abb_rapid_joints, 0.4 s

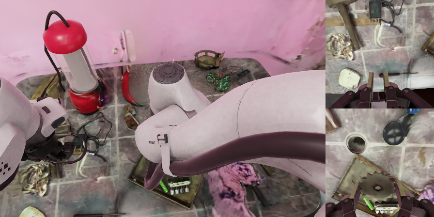R joints 34 10 -5 -137 2 147 25, 439 -91 91, 0 0 -100, 7 -100 0, 66. L joints -14 -23 -4 -156 -2 133 -12, 360 215 196, 1 0 -100, -3 -100 0, 22. Camera 110 -43 850, 50 -5 -86, -11 -99 0
T_ROB_R: MoveAbsJ [34.2,9.8,-5.2,-137.3,2.0,147.1,24.9], vmax, fine, tool0;
T_ROB_R: g_MoveTo 66.5;
T_ROB_L: MoveAbsJ [-13.7,-23.3,-4.2,-156.0,-1.9,132.9,-12.3], vmax, fine, tool0;
T_ROB_L: g_MoveTo 21.8;

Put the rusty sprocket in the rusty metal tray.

T_ROB_R: MoveAbsJ [38.5,15.1,-4.0,-139.0,2.8,157.0,42.5], vmax, fine, tool0;
T_ROB_R: g_MoveTo 26.1;
T_ROB_L: g_MoveTo 21.4;
